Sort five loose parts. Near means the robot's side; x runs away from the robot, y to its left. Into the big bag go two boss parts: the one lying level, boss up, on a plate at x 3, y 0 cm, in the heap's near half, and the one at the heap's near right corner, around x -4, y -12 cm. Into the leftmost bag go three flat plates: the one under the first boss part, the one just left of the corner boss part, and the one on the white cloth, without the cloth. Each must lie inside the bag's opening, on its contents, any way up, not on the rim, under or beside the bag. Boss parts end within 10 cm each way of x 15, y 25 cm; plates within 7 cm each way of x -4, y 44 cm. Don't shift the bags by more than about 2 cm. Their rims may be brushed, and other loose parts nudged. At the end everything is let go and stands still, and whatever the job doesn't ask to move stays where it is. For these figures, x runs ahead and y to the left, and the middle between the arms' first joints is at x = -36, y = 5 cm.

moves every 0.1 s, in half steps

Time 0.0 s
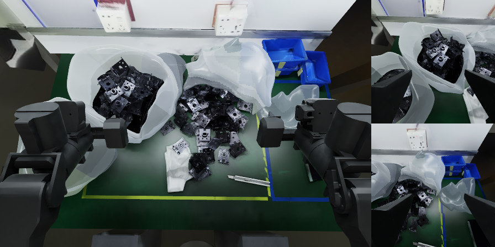C569 R561619305498563578600500503087 L448625305501567574600499500087

R518498498500506500500
R565496493498520500500
R617490483498538500500
R649488467496550500500
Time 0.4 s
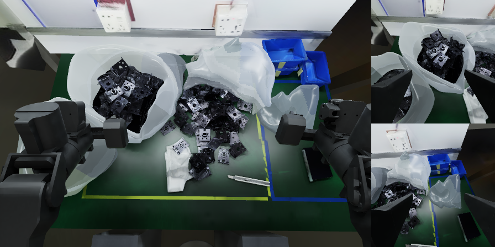C569 R577618302511564576599500485087 L448625305501567574600499500087

R652486453498552502500
R629488449498546502500
R583492461498530500500
R534496484500512500500
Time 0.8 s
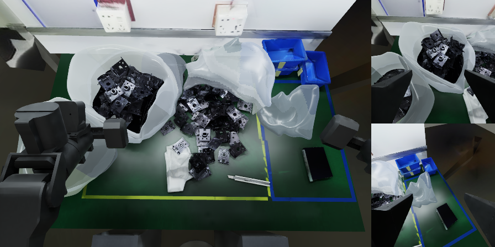C569 R599616294530565569591501459087 L448625305501567574600499500087

R506498497
R500500500
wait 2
L506502503498500498500
L519508512493500495500
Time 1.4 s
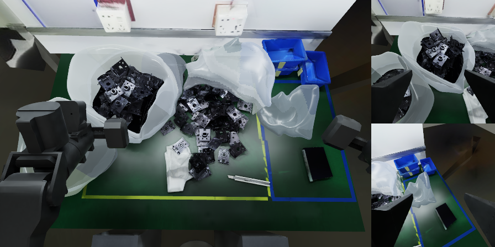C569 R600616294531565569591501459087 L449625305501568573600499499087

L539516527485500490500
L562526537477498487500
L583540544472498485500
L602550544467496486500
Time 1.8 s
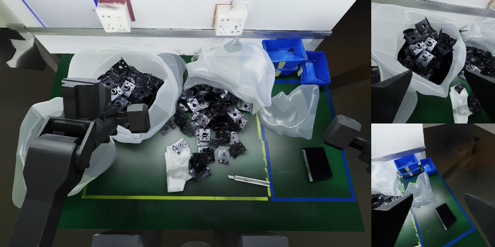C569 R600616294531565569591501459087 L462632313507579560599490502087

L616564540463494490500
L629574531462492494500
L637584520462492498500
L640590504466492502500
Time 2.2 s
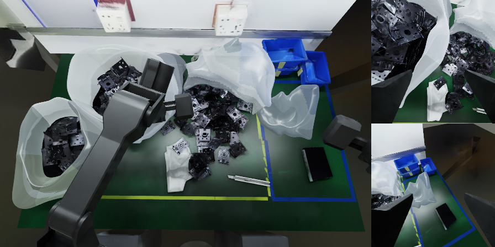C569 R600616294531565569591501459087 L488648318507592538599489510087

L634594489469490508500
L621592478473490511500
L606584470477492511500
L584570468482492512500
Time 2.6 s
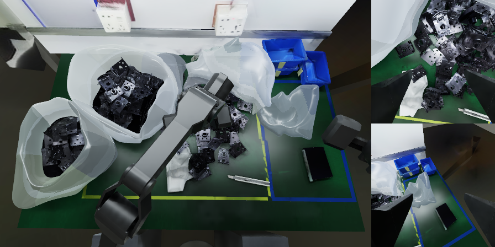C569 R600616294531565569591501459087 L512666313497598521599499517087

L562554473489494509500
L536532484495496505500
L513510495
hold
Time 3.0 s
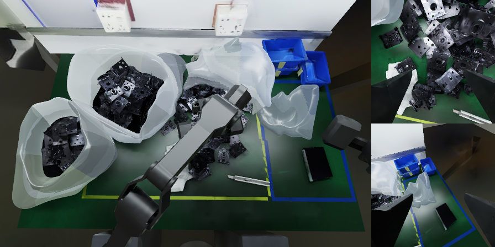C569 R600616294531565569591501459087 L518672310493598517598504519087

hold
hold
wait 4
L500502502500500500460
L502506504500500500460
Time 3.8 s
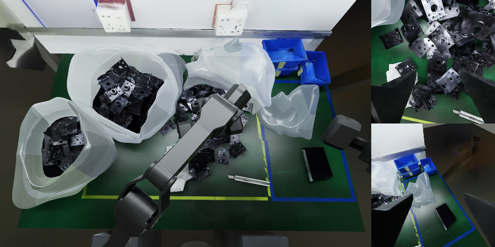C569 R600616294531565569591501459087 L518672310493598517598504519061

L502508504500502500460
L503508506500502500482
L501508506
L501510506
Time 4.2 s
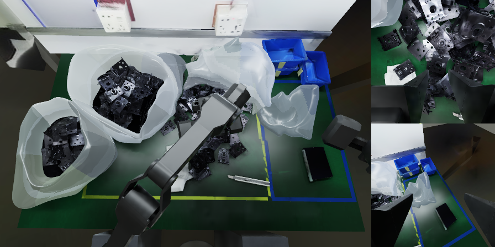C569 R600616294531565569591501459087 L518673311493598517598504519031

L502510504
L502508504
L502508504
L502508504
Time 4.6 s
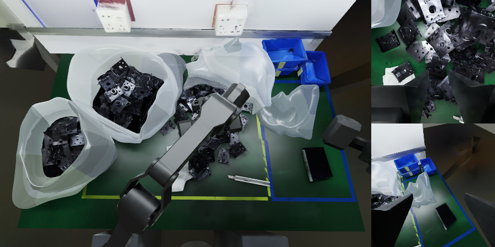C569 R600616294531565569591501459087 L518675312493598517598504519032

L502508504
L502510502
L502510502
L502510502
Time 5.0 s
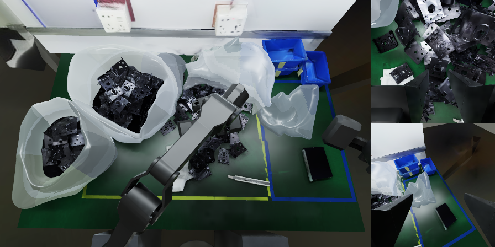C569 R600616294531565569591501459087 L519676313493598517598504519032

L502506504
L502508500
L502508500
L502512500
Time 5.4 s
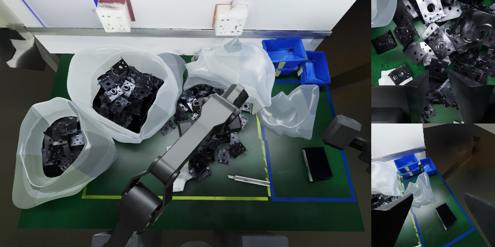C569 R600616294531565569591501459087 L519678313493598517598504519032

L502510500
L500510500
L500510498
L500510500
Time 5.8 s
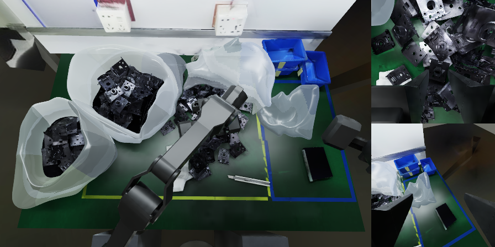C569 R600616294531565569591501459087 L518680313493598517598504519032

L500510500
L500510500
L502510498
L500510498
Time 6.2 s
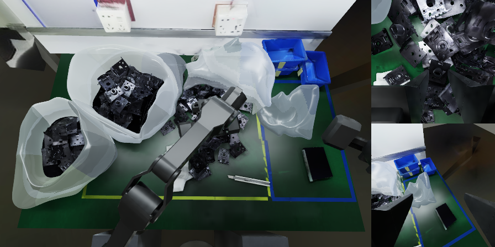C569 R600616294531565569591501459087 L518681313493598517598504519032

L500510500
L500510498
L500510498
L500510500
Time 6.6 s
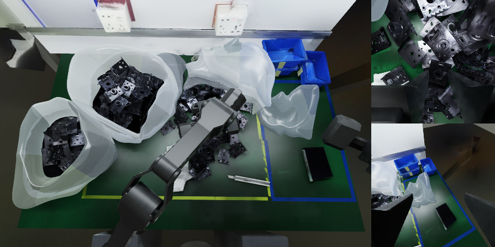C569 R600616294531565569591501459087 L518683313493598517598504519032

L502510500
L502512498
L500512498
L500508500
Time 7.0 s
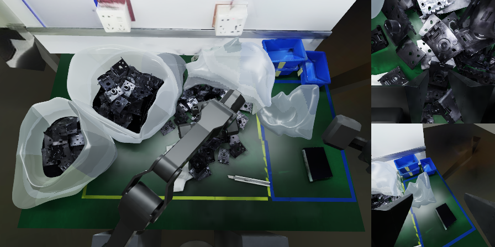C569 R600616294531565569591501459087 L518685313493598517598504519032

L500508498
L500508500
L500500500
hold
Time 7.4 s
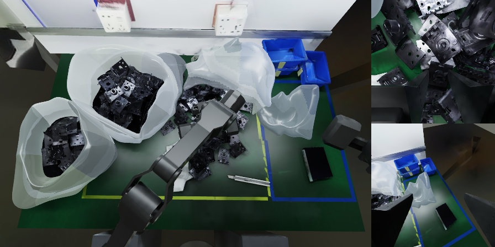C569 R600616294531565569591501459087 L518685313493598517598504519032

hold
hold
L502502500500500500469
L502502500500500500469
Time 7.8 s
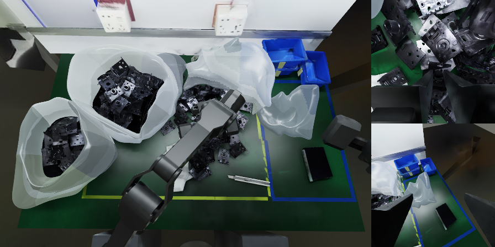C569 R600616294531565569591501459087 L518685313493598517598504519015

L500502500500500500484
L500500500500500500489
L500502500500500500489
L500502500500500500489
L489492495
L479484493
